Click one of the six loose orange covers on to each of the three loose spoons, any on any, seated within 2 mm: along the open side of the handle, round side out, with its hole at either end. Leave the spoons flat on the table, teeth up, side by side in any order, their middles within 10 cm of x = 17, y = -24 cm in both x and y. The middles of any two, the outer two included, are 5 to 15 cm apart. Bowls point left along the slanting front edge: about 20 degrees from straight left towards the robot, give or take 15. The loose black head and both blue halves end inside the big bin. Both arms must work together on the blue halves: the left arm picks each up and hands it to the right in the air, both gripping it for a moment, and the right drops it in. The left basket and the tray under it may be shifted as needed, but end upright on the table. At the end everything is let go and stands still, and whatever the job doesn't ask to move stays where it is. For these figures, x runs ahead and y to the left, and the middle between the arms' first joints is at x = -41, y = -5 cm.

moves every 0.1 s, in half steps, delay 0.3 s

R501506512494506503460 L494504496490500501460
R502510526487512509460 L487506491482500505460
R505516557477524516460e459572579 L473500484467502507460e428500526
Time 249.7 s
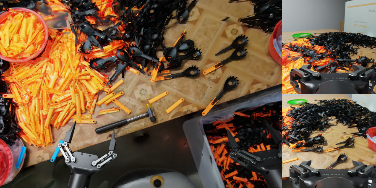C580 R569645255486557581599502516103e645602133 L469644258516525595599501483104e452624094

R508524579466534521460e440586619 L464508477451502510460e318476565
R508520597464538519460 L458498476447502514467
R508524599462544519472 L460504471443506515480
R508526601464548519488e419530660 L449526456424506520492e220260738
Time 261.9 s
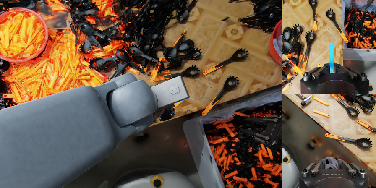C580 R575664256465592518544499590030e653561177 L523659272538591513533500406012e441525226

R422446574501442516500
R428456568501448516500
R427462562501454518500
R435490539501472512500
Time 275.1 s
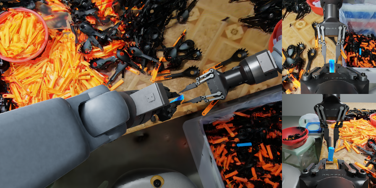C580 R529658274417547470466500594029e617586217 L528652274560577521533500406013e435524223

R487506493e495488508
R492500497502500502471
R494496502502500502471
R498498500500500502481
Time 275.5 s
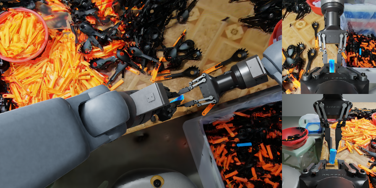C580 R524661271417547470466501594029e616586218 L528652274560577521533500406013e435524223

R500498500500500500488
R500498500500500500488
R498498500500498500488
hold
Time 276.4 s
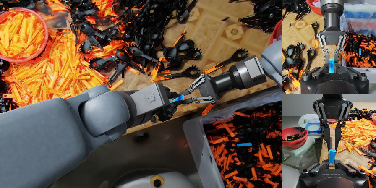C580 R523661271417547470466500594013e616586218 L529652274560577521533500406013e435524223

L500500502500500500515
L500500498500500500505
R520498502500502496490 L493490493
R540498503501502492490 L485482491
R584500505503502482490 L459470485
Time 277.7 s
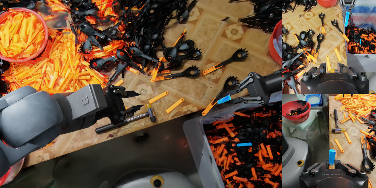C580 R560661272434571477470503595013e632570210 L500645271558579521533501406029e415520208

R597548424506502472490 L374492498500500504500e437526431
R590558431506502470490 L376496500
R583570443506504470490 L382494500500498504500
R574588452506504472490 L412496501
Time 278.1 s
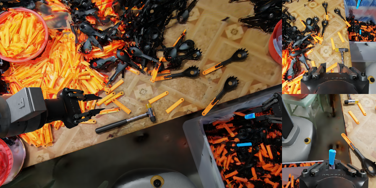C580 R586672259453587484474504597013e645563196 L470645269556581519532500405029e401521194

R570606460506504472490 L444494503e482514474
R567614461506504470490 L476494502e487512485
R567614463508506471490e496538496 L494496503
R561616465506504472490e492548503 L504496500
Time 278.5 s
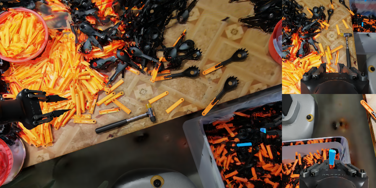C580 R602685250470595490478503597012e650562187 L450645268554582519534500406029e395524185

R557618467506504476490
R542624481505504482490
R534630481501504488490
R519630488498502494490
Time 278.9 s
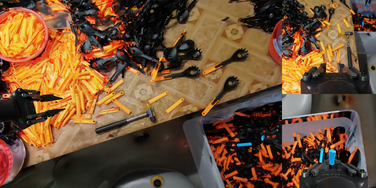C580 R617711244493600498482501598012e648571188 L447644268554582520534500406029e393526183

R519626494
R516592495
R518560497
R514528501500502498519
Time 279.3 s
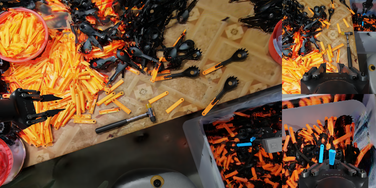C580 R621737242498600500483500598012e640585195 L447644268554582520534500406029e393526183

R508510501500502498519
R506502500500500498515
R502502498500500500505
hold
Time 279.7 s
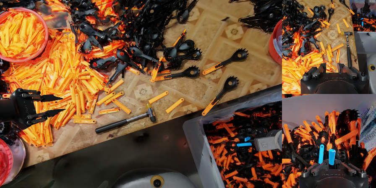C580 R622748241499600499483501599020e634594197 L447644268554582519533500406029e393526183

R504502498
R506502498
R504502498
hold
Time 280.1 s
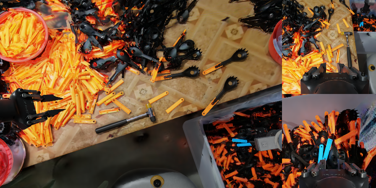C580 R622748241499600499483501599030e633594197 L447644268554582519533500406029e393526183

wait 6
R494482502500498500492
R488464505500496500492
R471424512502492500494
R457396514500488500500
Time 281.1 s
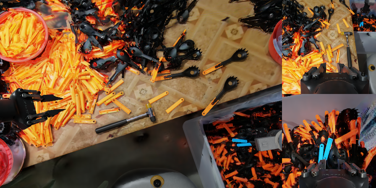C580 R622748241500600499483501599029e634593197 L447644268554582519533500406029e393526183

R440380519500486502500
R434376521502486502500
R432376518502486502500
R428378520500484502500
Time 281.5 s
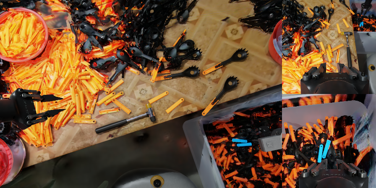C580 R619734243501600499479501598023e639585196 L447644268554582519533500406029e393526183

R426380522500484502500
R428380526502486502500e511462493
R430380524502486502500e508468495
R428380524502486502500
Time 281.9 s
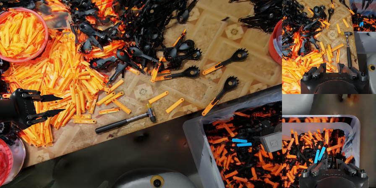C580 R605707247501600499468501595023e644570195 L447644268554582519533500406029e393526183

R425386528502486502500
R421392530502484502500
R409420533502484500500
R395448537502486500500
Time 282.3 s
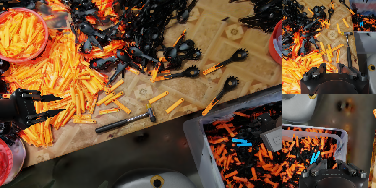C580 R592683252500600499460501592023e644563196 L447644268554582519533500406029e393526183

R380478540500486500500
R380492548502488500500
R378498546502488500500
R380502544500488498500
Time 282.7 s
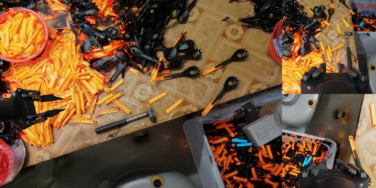C580 R571668259500600499450501587023e636559207 L447644268554582519533500406029e393526183

R386512545500488498500
R394522541500488500500
R431528528500492500500
R458526519
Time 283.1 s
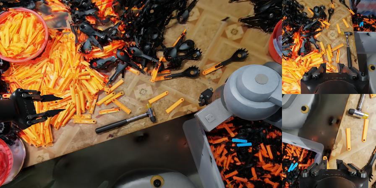C580 R545668268500600500442500581023e618561222 L447644268554582519533500406029e393526183

R487516511
R498506504
R504500502
hold
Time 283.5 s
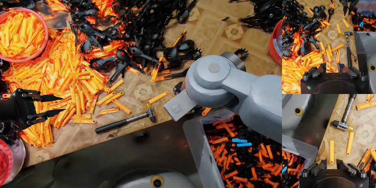C580 R531673273500600500438500578023e604565229 L447644268554582519533500406029e393526183

hold
R504506502
R504514502
R504530500
R502542498
R502540498
R502534498
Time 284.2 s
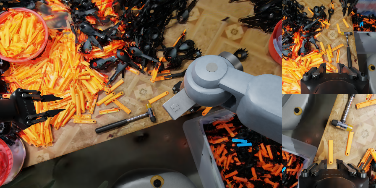C580 R532675274500600500438500579023e603567229 L447644268554582519533500406029e393526183

R502522500
R502516498
R500512502
R500512500
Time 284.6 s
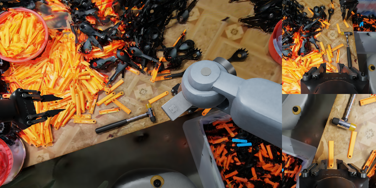C580 R532682273500600500438500579023e602570229 L447644268554582519533500406029e393526183

R500506500500500500477
R500502500500500500477
R500502500500500500487
R500500500500500500489
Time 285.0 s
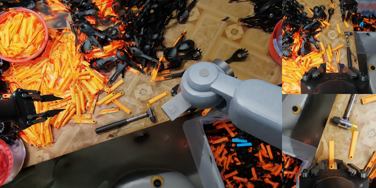C580 R532684274500600500438500579023e601572229 L447644268554582519533500406029e393526183

R500500500500500500489
R500500500500500500489
R500490500
R500478500
R510450501500496500490
R520430504
R550434508500490500490
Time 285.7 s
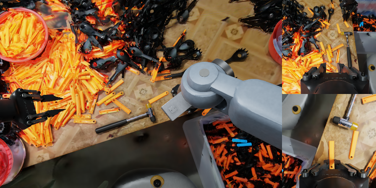C580 R532684273500600500438500579012e602571229 L447644268554582519533500406029e393526183

R574448508500484500490
R596486510500486500490
R596514508500486500490
R574526502500490498490
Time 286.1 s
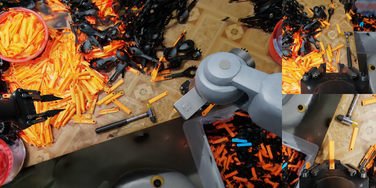C580 R539672274500600499434500575012e608564227 L447644268554582519533500406029e393526183

R544524500500494500490
R518514499
R512506501
hold
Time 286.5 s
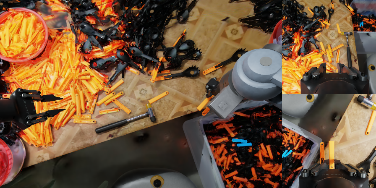C580 R556674276500600500427500569012e618562222 L447644268554582519533500406029e393526183

hold
R504504496
R508506495
R515514485500502498490
R520520482500504500490
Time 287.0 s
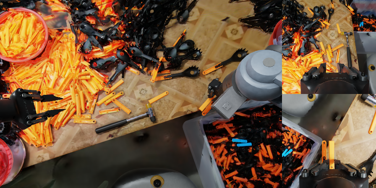C580 R557675276500600500427500568012e619563221 L447644268554582519533500406029e393526183

R516524481
R513524487
R505518492
R502514494
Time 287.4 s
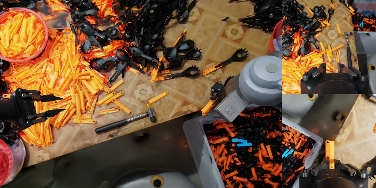C580 R561678274500600500428500570012e621564220 L447644268554582519533500406029e393526183

R500510498
R502510500
R500512500
R500512498
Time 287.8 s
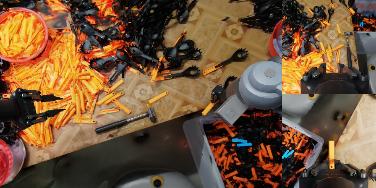C580 R562681273499600500428500570012e622565219 L447644268554582519533500406029e393526183

R500510498
R502510496
R502502498
R502498500
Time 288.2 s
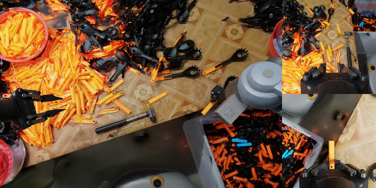C580 R561683273499600500428499570012e622566219 L447644268554582519533500406029e393526183

R501484508
R501468516
R496456530
R493452536
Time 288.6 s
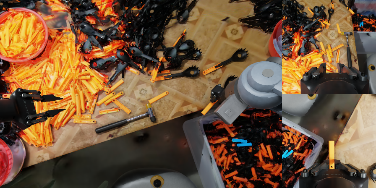C580 R562683273500600500428500570012e621566220 L447644268554582519533500406029e393526183

R496462530
R496472522
R497486510
R498494504
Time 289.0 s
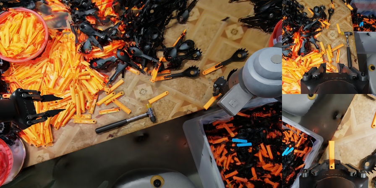C580 R561675278500600500428500570012e620563221 L447644268554582519533500406029e393526183

hold
hold
R502494500502510500490
R504490502506520500490
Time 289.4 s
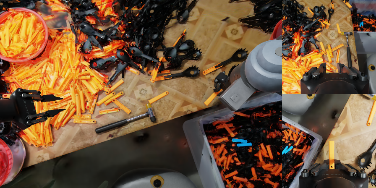C580 R561673280500600500428500570012e620562221 L447644268554582519533500406029e393526183

R510484505512536503490
R512478503516550505490
R516478501518556505490
R512480499517556507490
R512486495517558511490
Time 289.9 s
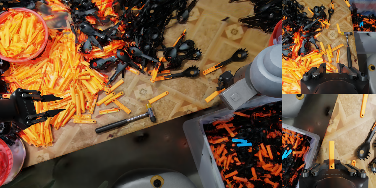C580 R563671281500600505441496580012e623561219 L447644268554582519533500406029e393526183

R514490497517558513490
R514494497513558513490
R529484508515560509490e448334528
R541480515517570511490e459372513
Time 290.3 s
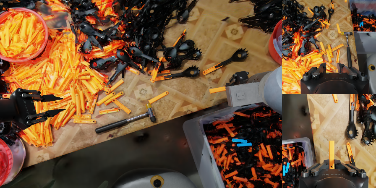C580 R567667283498598520487480597012e631561212 L447644268554582519533500406029e393526183

R555482515517578513490e484420495
R551484514513578517490e507464485
R537488511510572519490
R523490510506562521490
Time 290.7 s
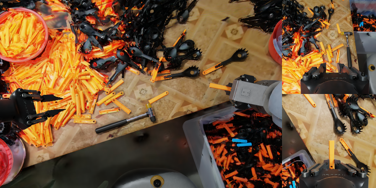C580 R568666284497596529527473592012e627542214 L447644268554582519533500406029e393526183

R512494505502556524490e519514486
R515492509502558522490e509500491
R523490514500558520490
R521492514498558522490
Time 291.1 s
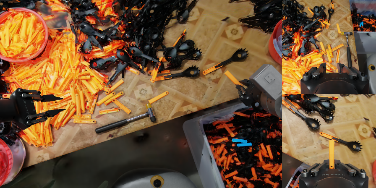C580 R575663286500593536573476564012e631541210 L447644268554582519533500406029e393526183

R523494510498560522490
R521498508496558522490e504504496
R522502506492558521490e502506498
R528504506491560517490
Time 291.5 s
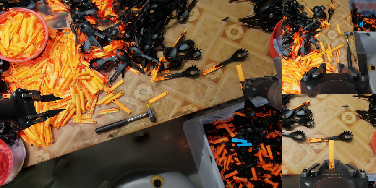C580 R578662288500593536595488530012e633543209 L447644268554582519533500406029e393526183

R524506504491560517490
R526510500487560517490
R526508500487560515490e513552493
R528506502485560513490e524598482
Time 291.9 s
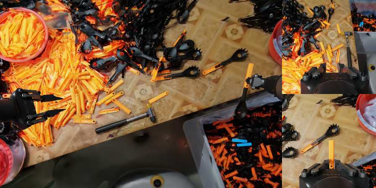C580 R583662288500595530599504486012e634545208 L447644268554582519533500406029e393526183

R522512496483562515490
R522514500483562513490
R518514499483562511490
R516518501483558507490
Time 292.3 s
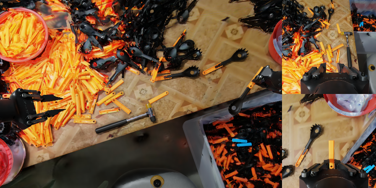C580 R588664288502598518579510439012e637558206 L447644268554582519533500406029e393526183

R514522503483552507490
R510542503488536505490
R508558503494520502490
R502562498496508500490e478556496
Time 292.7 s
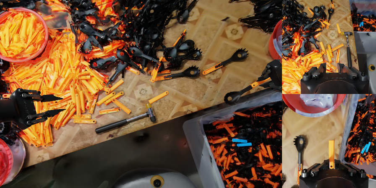C580 R592666288501600505545504411012e634577206 L447644268554582519533500406029e393526183

R502558498e479560492
R494544496
R498526500
R498512504
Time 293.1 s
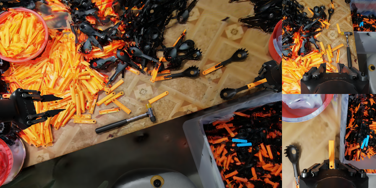C580 R594677288501600501533500406012e630585207 L447644268554582519533500406029e393526183

R498512502e493524493
R498508500500500500514e493526491
R494506498500500502511
R498502500500500502509
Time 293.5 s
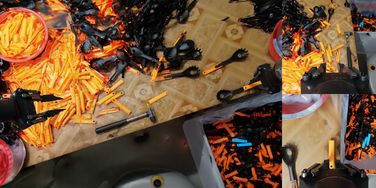C580 R594682288501600500532500405012e628590207 L447644268554582519533500406029e393526183

hold
hold
hold
R498488500
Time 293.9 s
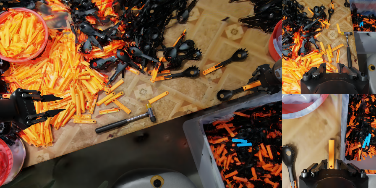C580 R594683288500600500532500405022e627593206 L447644268554582519533500406029e393526183

R498476500
R476454498
R452438496502502504500
R410442491501502508500
R391452485499502510500e485496517
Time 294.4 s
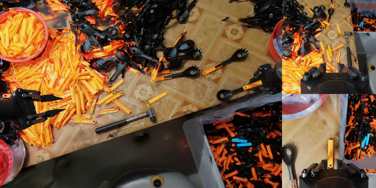C580 R594681287500600499532499405022e627592206 L447644268554582519533500406029e393526183

R365470479499500512500
R367480479499502510500
R364492475499502510500
R363494477499502510500
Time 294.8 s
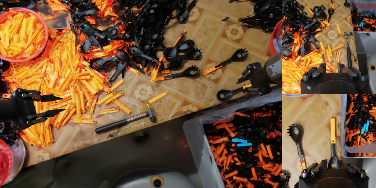C580 R575670285494600499529501404022e625591208 L447644268554582519533500406029e393526183

R364496473497502512500
R364498473497502512500
R366498475497502512500
R364498475497504512500e425544514
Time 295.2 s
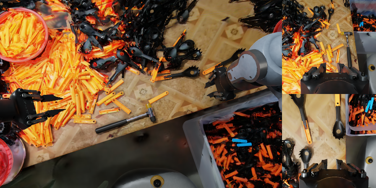C580 R548668280487599498526501403022e616594213 L447644268554582519533500406029e393526183

R368498475497504510500e419548509
R366500471495504512500
R368500475497504512500
R371502477497506510500
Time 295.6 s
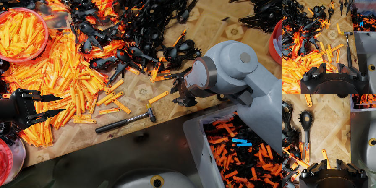C580 R520668275479598497523502403022e602600217 L447644268554582519533500406029e393526183

R382514476495504510500
R391524479497504510500e415536487
R427532486498504506500e437534481
R451530488496502506500
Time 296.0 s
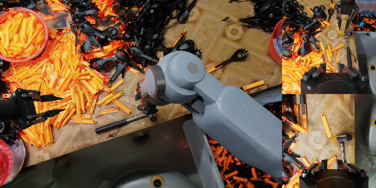C580 R492668270471596495520501402022e586606219 L447644268554582519533500406029e393526183

R484518501
R496506498
hold
hold
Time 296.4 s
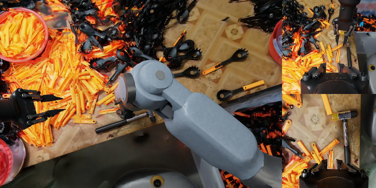C580 R478673267466594494518500402022e574611217 L447644268554582519533500406029e393526183

R494504500
R490510501
R486526499
R484540497
R486540495
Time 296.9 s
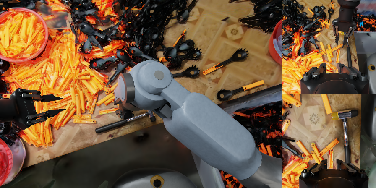C580 R477674267466594494518500402022e573612216 L447644268554582519533500406029e393526183

R490534497
R494524500
R498516500
R498508502
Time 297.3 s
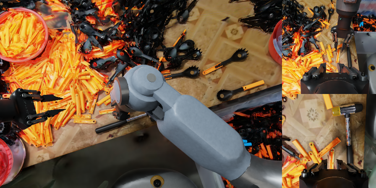C580 R474681267466594494518500402022e570613215 L447644268554582519533500406029e393526183

R498508502
R498504502502498498478
R500502500500498498478
R500502500500500500488
